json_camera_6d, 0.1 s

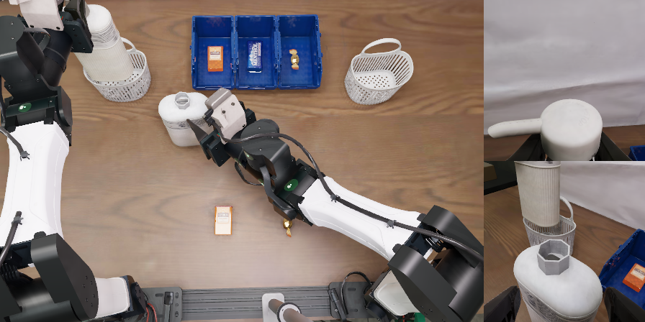R -70 -88 766, -67 -59 45, 72 -66 20, 59. L -287 -273 688, 10 -90 43, 100 8 -5, 31. Camera 908, 1 -29 -96
{"right": {"position": [-0.070, -0.088, 0.766], "rotation": [-0.180, -0.461, -0.869, 0.719, -0.665, 0.204], "gripper": 0.059}, "left": {"position": [-0.287, -0.273, 0.688], "rotation": [-0.007, -0.436, -0.900, 0.995, 0.083, -0.048], "gripper": 0.031}}

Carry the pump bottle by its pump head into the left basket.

{"right": {"position": [-0.075, -0.085, 0.773], "rotation": [-0.188, -0.468, -0.864, 0.717, -0.666, 0.205], "gripper": 0.060}, "left": {"position": [-0.283, -0.280, 0.666], "rotation": [0.005, -0.378, -0.926, 0.994, 0.100, -0.035], "gripper": 0.000}}
